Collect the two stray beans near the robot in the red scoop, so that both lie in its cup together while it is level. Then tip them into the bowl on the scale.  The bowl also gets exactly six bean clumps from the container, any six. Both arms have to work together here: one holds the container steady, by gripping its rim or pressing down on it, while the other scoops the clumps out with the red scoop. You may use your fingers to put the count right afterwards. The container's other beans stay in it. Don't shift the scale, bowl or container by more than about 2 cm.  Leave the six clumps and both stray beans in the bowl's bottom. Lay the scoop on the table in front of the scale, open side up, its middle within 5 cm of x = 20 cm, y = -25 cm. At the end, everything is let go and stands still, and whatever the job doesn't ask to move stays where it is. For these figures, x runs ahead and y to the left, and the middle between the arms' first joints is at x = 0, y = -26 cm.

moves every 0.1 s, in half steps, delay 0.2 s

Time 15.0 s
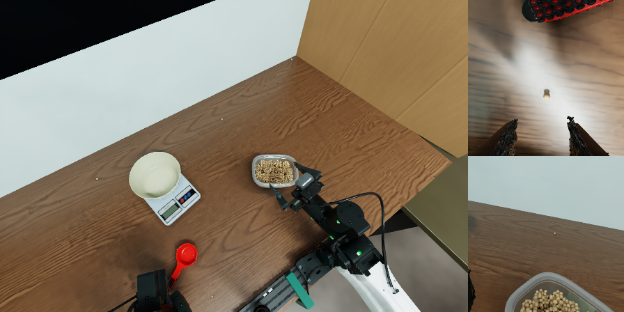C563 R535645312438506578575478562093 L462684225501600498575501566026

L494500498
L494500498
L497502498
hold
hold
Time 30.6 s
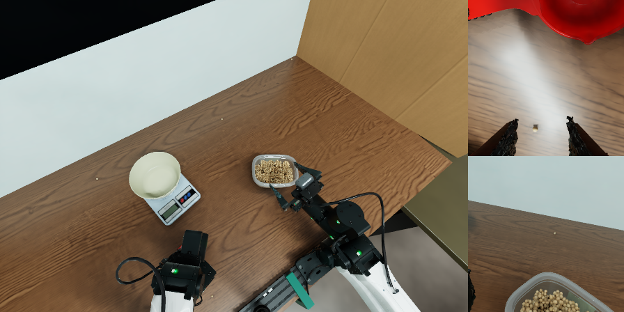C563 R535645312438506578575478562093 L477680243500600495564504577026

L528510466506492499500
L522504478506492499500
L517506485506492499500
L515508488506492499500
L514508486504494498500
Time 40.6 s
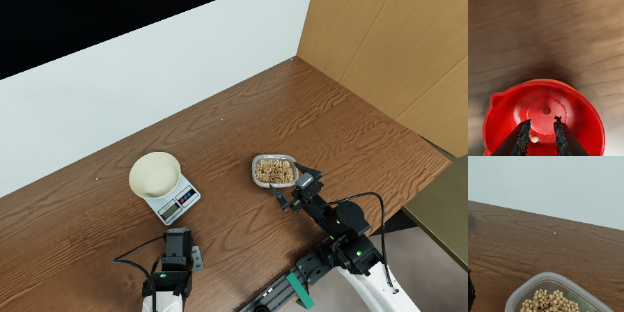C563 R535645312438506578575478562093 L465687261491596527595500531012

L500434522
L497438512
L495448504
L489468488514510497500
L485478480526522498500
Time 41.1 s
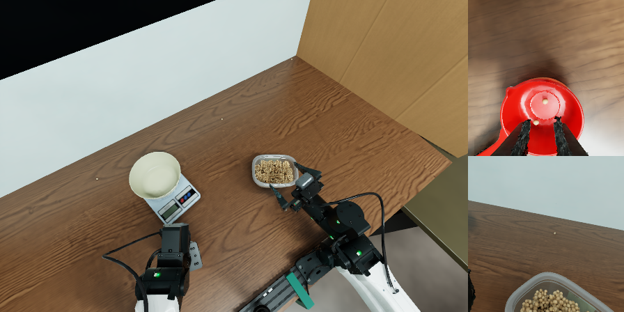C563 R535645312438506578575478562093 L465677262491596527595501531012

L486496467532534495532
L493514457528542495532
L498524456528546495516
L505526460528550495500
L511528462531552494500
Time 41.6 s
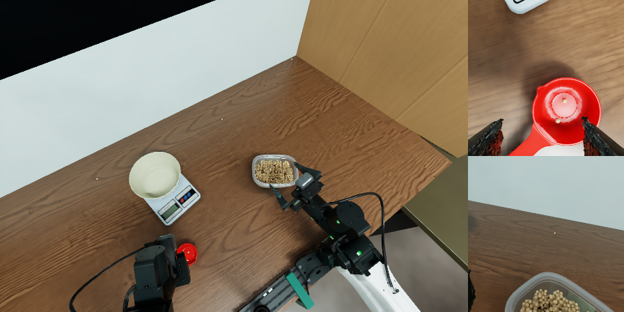C563 R535645312438506578575478562093 L459672258493587548597495522043

L515528464533556493500
L518528466534558492500
L523526470539560492500
L528522473543562493500
L531520475545562494500
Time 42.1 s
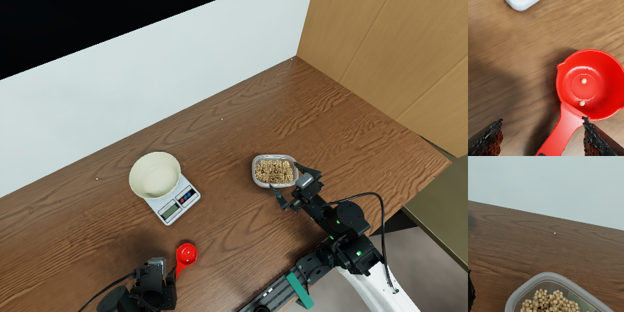C563 R535645312438506578575478562093 L453677250505575566600492501043

L539512485535552495500
L537506491538548497500
L527502492540542498500
L521508490538536497500
L519496496533530501500
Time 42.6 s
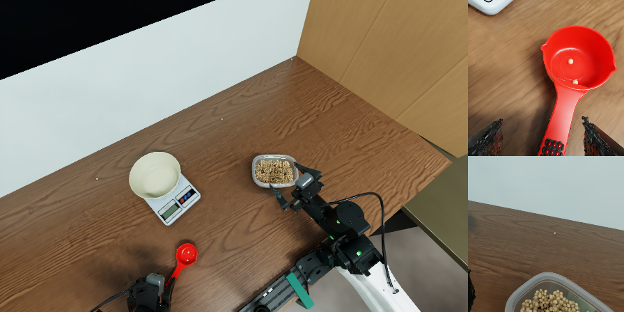C563 R535645312438506578575478562093 L453682245524562574597490476043

L514488504534526503500
L507488507534522503500
L507496504532522500500
L506498502532522500500
L502496504532520500500
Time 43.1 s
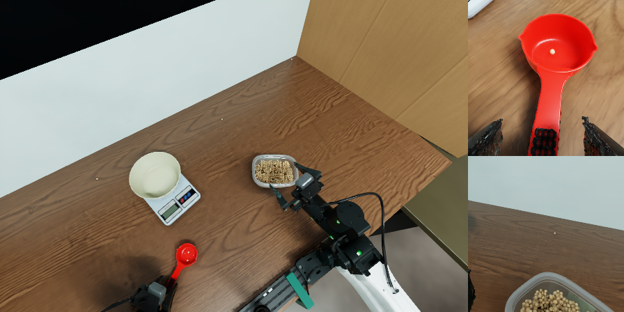C563 R535645312438506578575478562093 L455685243536553577592492462043

L503490507528514505500
L502486508523508506500
L503484507518502502500
L503486507514500497500
L503488507512500496500
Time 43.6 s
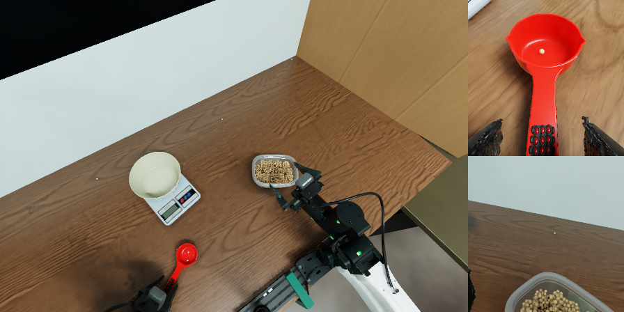C563 R535645312438506578575478562093 L455687243543546577588497452043

L504492505509500494500
L502494504505498496500
L501496503
hold
hold
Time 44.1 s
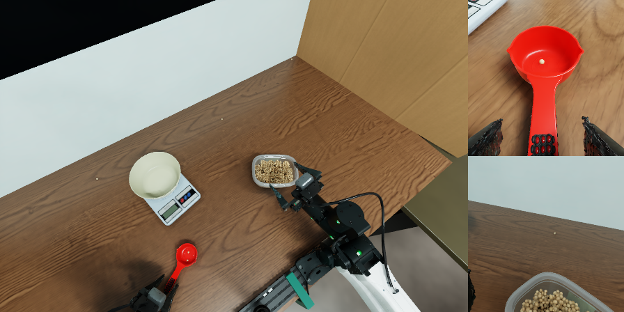C563 R535645312438506578575478562093 L455685243544541580588499452043

hold
hold
L503512499498502499500
L504520501
L507522500
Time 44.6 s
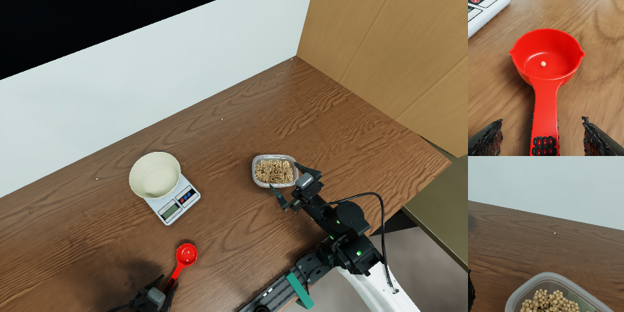C563 R535645312438506578575478562093 L455685244544541580588499453043

L508522498
L511522498498502496500
L512524496496504495500
L514522497497504493500
L511524498498504496500
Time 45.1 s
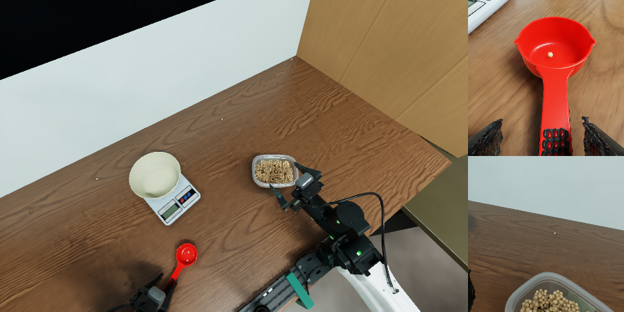C563 R535645312438506578575478562093 L454688244543541581588501453043

L508518498
L510512499
L510508499
L510506499
L511506498
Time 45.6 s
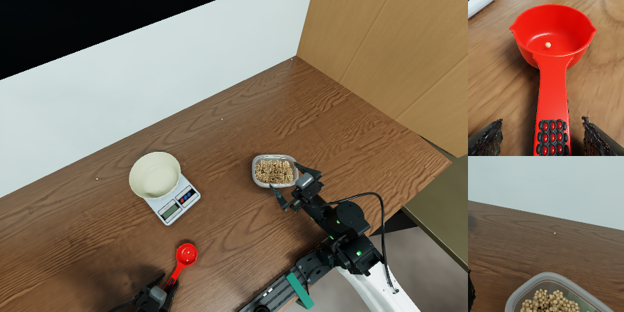C563 R535645312438506578575478562093 L454691244543541580588499453043

L511506498
L508504498
L506502499
L504502498
hold
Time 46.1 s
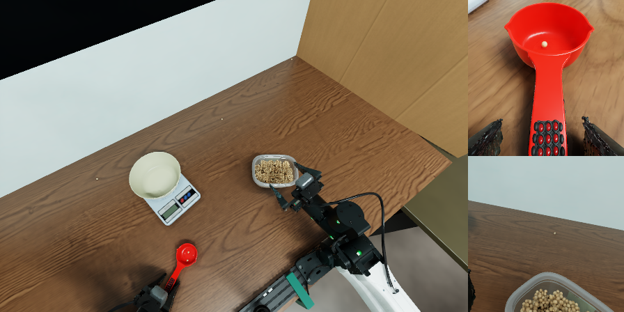C563 R535645312438506578575478562093 L455692244545541580588498452043

hold
hold
hold
L500500500498500499460
L500500500498500499460
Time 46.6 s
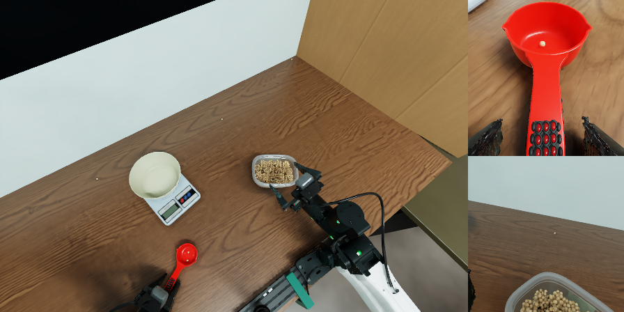C563 R535645312438506578575478562093 L455692244545541580587499451043

L500502500500500500480
L500502500500500500480
L500500500500500500480
hold
hold
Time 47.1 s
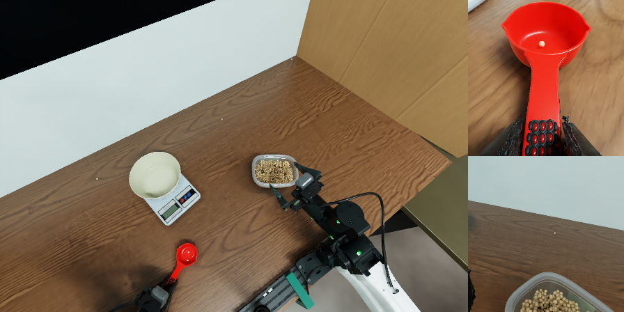C563 R535645312438506578575478562093 L455692244545540580587498451021

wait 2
L499482502
L498466503
L491442513
L486430522
L476424532499498504490
L470420540495496504490
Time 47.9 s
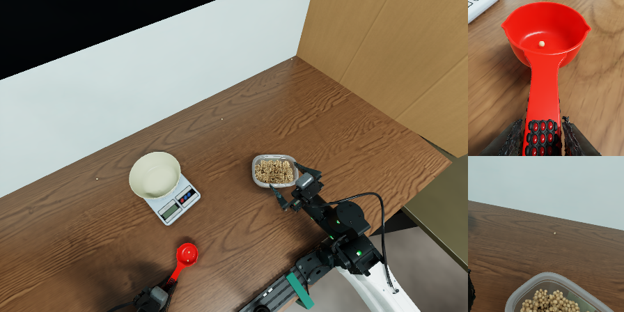C563 R535645312438506578575478562093 L456686244546541579587498450021

L473424547494486501490
L478430548494476498490
L482438548491468492490
L492448545485466480490
L490458547483462474490
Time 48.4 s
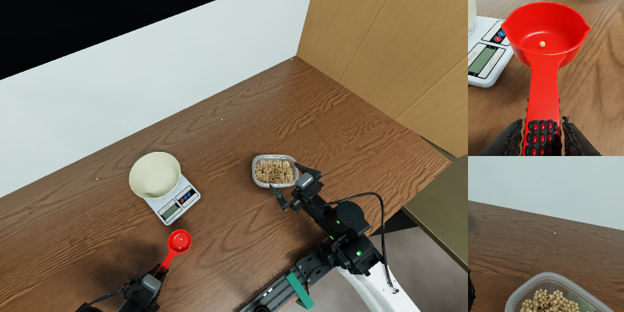C563 R535645312438506578575478562093 L452671253540543581588509452021

L485464550484460477490
L482468555486460481490
L478470558487460484490
L470468562489458488490
L462460571493458493490
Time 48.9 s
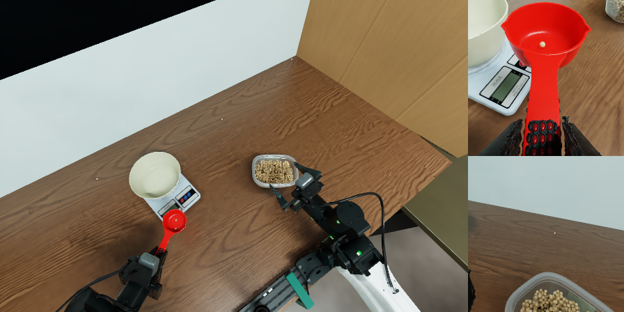C563 R535645312438506578575478562093 L453662264529544585594502466021

L458456578495458497490
L456462579497458498490
L455466581498456499490
L455468581500456500490
L453470581496464488490
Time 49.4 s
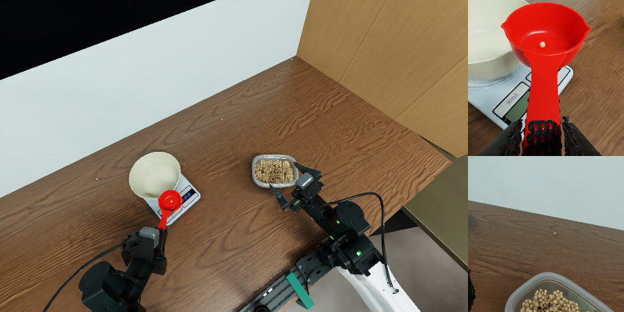C563 R535645312438506578575478562093 L451659277516549586598498483021

L449470584496470478490
L450476585493480467490
L459486579493486457490
L468504565492492451490
L474516553494494448490
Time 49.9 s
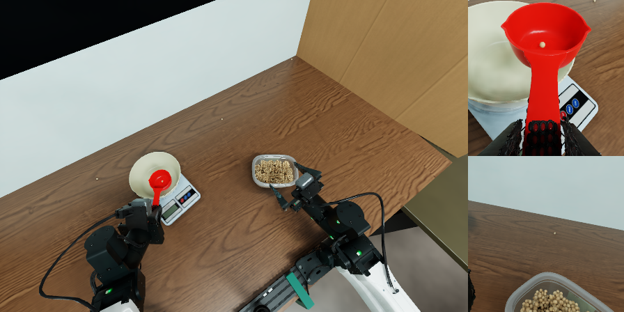C563 R535645312438506578575478562093 L445658293509553584599486498021

R505504503486506500460 L485504533491494448490
R508510506469514499460 L495486518489492449490
R515506510460520499461 L496462517489490452490
R520494513459526504479 L493456517491490453490
R527494518458528505490 L490464515489488452490
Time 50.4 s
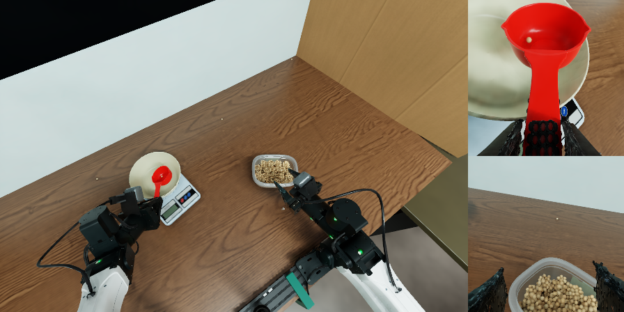C563 R536649312440518578576482562048 L443664299524558578589455506021

R527498518458528505500 L491468513488488453490
R527500518458528505500 L490468515486488452490
R528502519458530505500 L489466517488488453490
R528502519458530505500 L484466516488488453490
R527502518459528507500 L486468514486490452490
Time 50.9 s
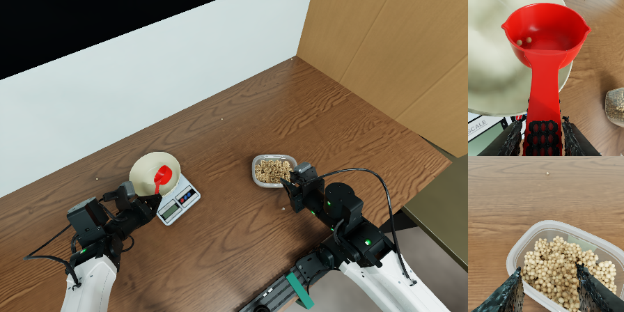C563 R540653313452545576584499554033 L444661299537559572571432519021

R525502519459526507500 L486470514486490452490
R522502517459524507500 L486468514486490452490
R516504516459522507500 L486470514486490452490
R513502516458522508500 L482470517485490454490
R513504516458522508500 L480472515485490454490
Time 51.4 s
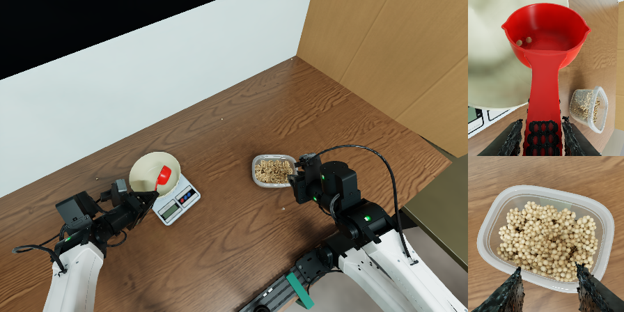C563 R547657316468569565593511534033 L443659300550555567546418533021

R513502516459522507500 L480474515487490455490
R513504516459522507500 L477474516488490453490
R514502519459522507500 L478476514486490452490
R514506519459522507500 L477476516485490451490
R514504519462522506500 L476478515485490451490
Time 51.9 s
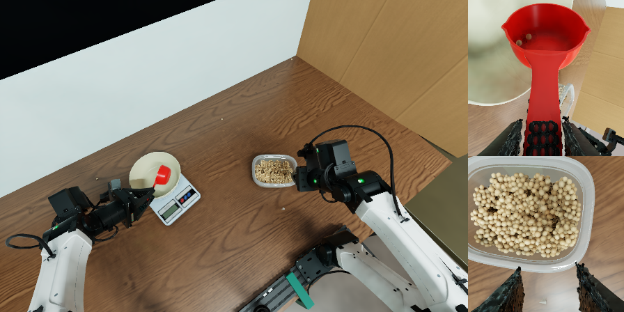C563 R551662318478588542597518514033 L441658302561548563519414547021

R512504518465520505500 L476478515487490455490
R510502517469518506500 L477480513491490460490
R508500517475516505500 L478478512492492466490
R503498514485512504500 L482478509495494475490
R503498514485510504500 L482482509497494479490
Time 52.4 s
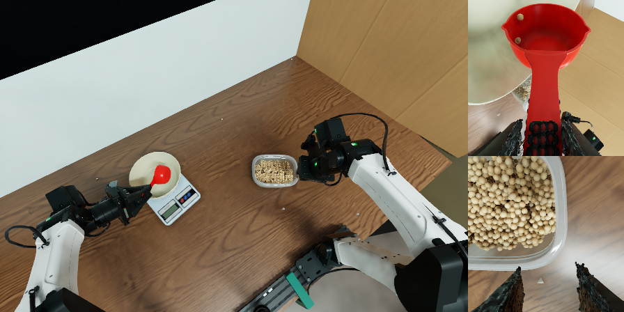C563 R555665319483597518598519495033 L438657304570537561493419558021

R505498511482512505500 L480484508496494478490
R508502513479514503500 L477486509492492473490
R507502512481512504500 L477488509493492474490
R502498511488508504500 L481486507496494481490
R498496511495506504500 L484484506499496487490
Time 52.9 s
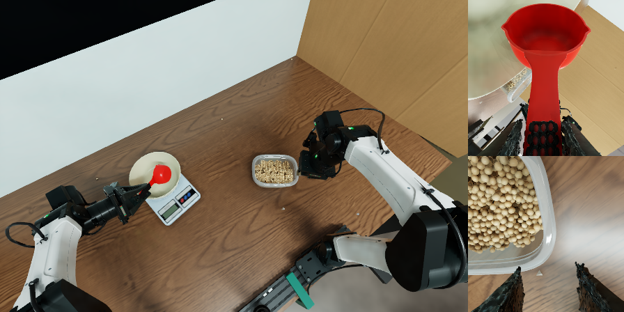C563 R557666321484599505598517486033 L437657305573531561481424562021

R496492509 L484484506502498494490
R498494506 L484486506
R497494505 L485488504
R497494505 L489492502
R497496505 L494494501
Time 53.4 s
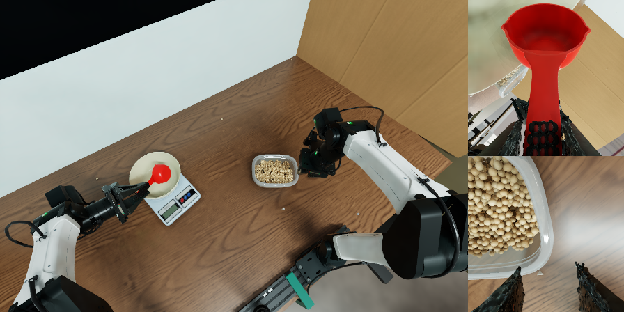C563 R558667322483599503597517483033 L436656305574528561475426563021

R499498504 L497498501
hold
hold
hold
hold
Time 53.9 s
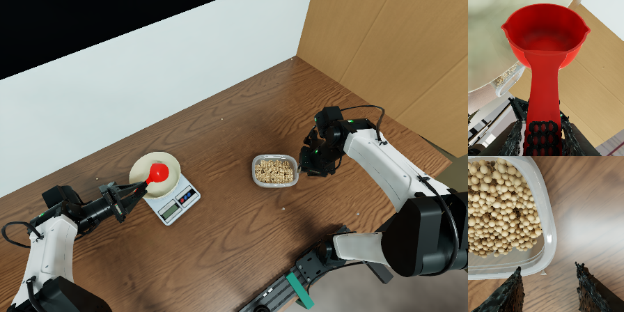C563 R557666322482598502597518482033 L435655305574527562474426562021

hold
R498514499 L499480502497502501490
R497530498 L499460504494504501490
R494548494 L504438508498506506490
R494566484 L509430508499508512490
R493566478493502500500 L522432510498508511490
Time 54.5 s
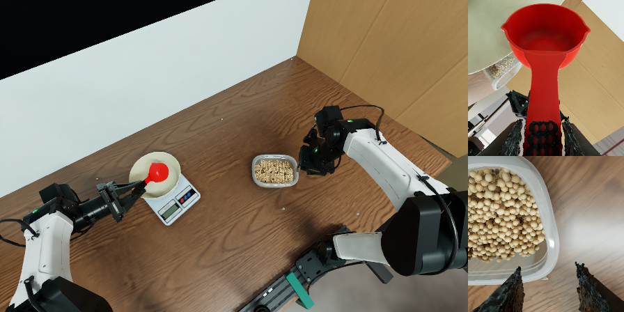C563 R557667324482598505597519482033 L435650305575527560473430565021

R494558477494502498500 L531436511497510512490
R493546478494500498500 L553446511493510510490
R493542478494498498500 L565448515493512510490
R495532479494498498500 L575454510488510507490
R495524479494498498500 L579444507490508508490
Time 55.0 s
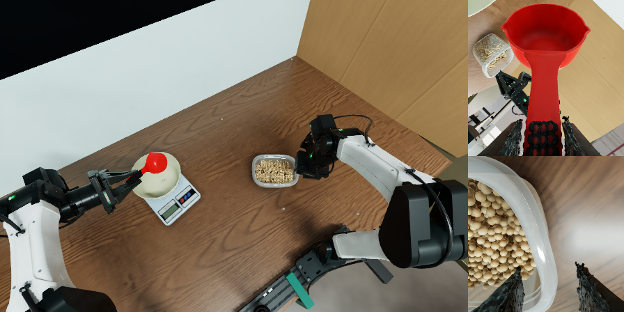C563 R557676324482598505596519480033 L439637307577530556478430568021

R496518481 L583448505490506508490
R498518482 L586448505492506509490
R498516482 L591460501488504507490
R498518482 L592476499485504504490
R497512486496498499492 L590486498482504502490
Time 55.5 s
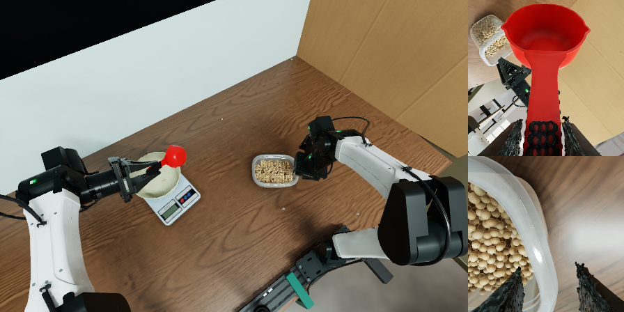C563 R556678324482598504596519479033 L455629311580535549486432572021

R498508492498498499492 L588490499483504503490
R499504497498500499487 L587492500485502504490
R499502497500500500491 L588492499487502506490
R501500498500500500491 L587494496484502506490
R503500499499500497494 L586496497484502506490
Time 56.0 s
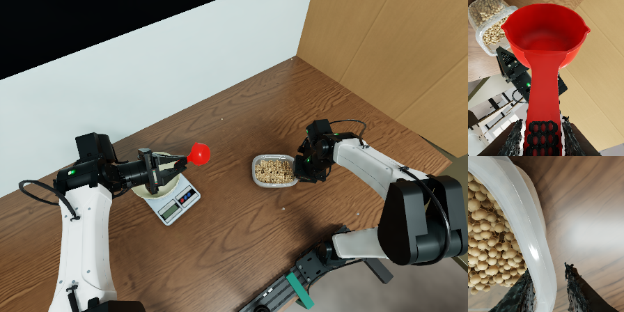C563 R556679322481598503596519480019 L471629314582538542491436576021

R504500498499500497494 L585500499487502506490
R506500499499500497495 L582504500488502507490
R503500499499500497494 L582506497488502507490
R503500499499500497495 L580506499488502507490
L579512500488502507490
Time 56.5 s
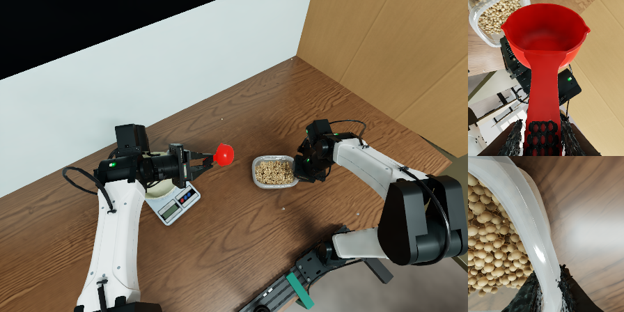C563 R555679322481598503596519480012 L488631316584542535496441581021

L580516503488502507490
L579522507487500506490
L577530511486500507490
L577538515484500506490
L574538519487500508490
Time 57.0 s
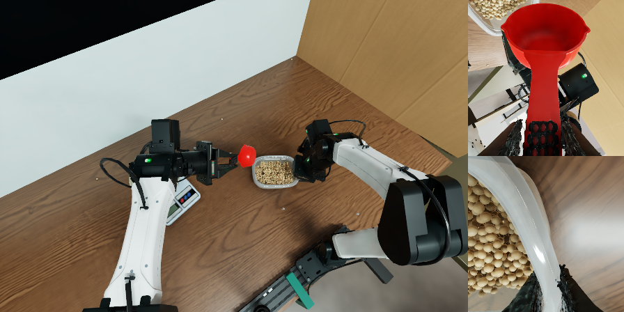C563 R555679322481598503596519480012 L504632316585545528502445583021

L574534519490502508490
L574532519491502506490
L552522513494500506490
L547524512494498506490
L543520515496498507490
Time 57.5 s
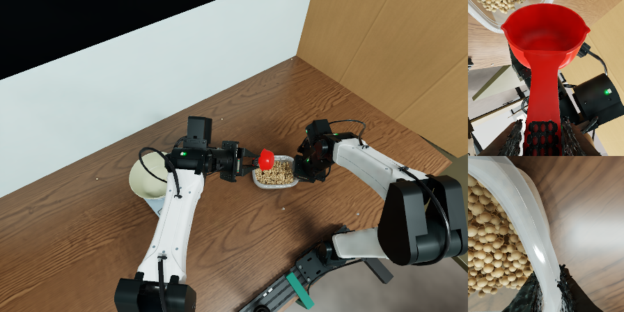C563 R555679322481598503596519480012 L519640319585549520507451587021

L546520514496500507490
L538520508497498505490
L528522505494498506490
L523520506495498504490
L524524507494498506490
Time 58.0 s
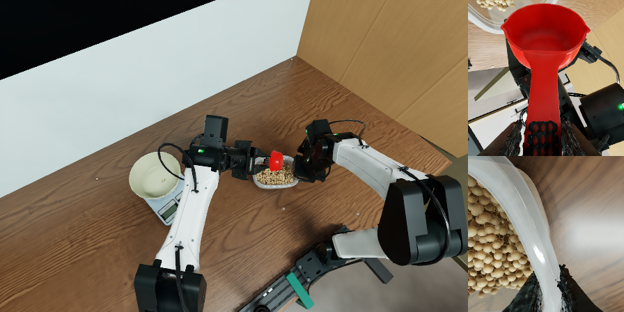C563 R555679322482598503596518480012 L527643321585550517510453588021

L524522504494498506490
L525518502497498505490
L523516501497498505490
L522518503
L521518505
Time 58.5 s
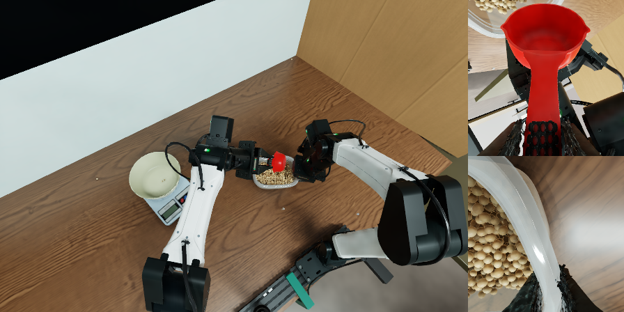C563 R555679322482598503596518480012 L529646321585551516511455589021

L517512504
L512508503
L511508505
L509508504
L509506504
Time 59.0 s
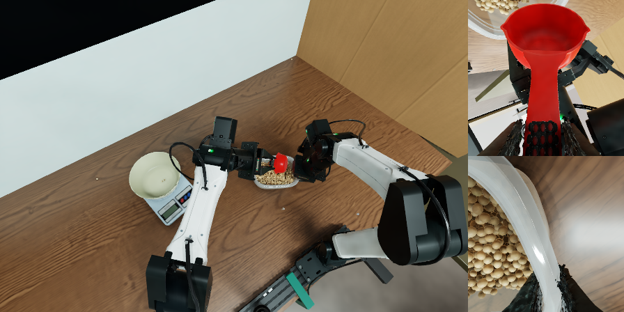C563 R556679322482598503596518480012 L531647321584551515511456589021

L509506501
L506504502
L502504501
hold
hold
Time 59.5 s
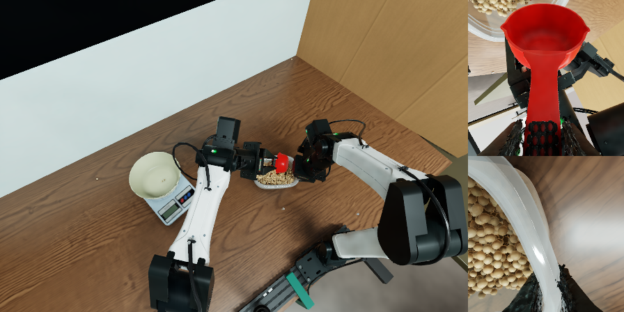C563 R556679322482598503596518480012 L532648322583553516511456589021

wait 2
L510520499497498493490
L520538499496492488490
L522556486487488487490
L523550472482486488490
L518520473489486498490
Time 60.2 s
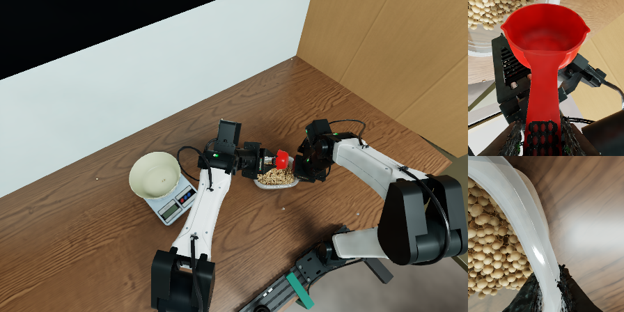C563 R556679322482598503596518480012 L534654325584550520507453588021

L515512471493488507490
L513520466502488518490
L510528461510488524490
L502532458513482531490
L493536457515474534490
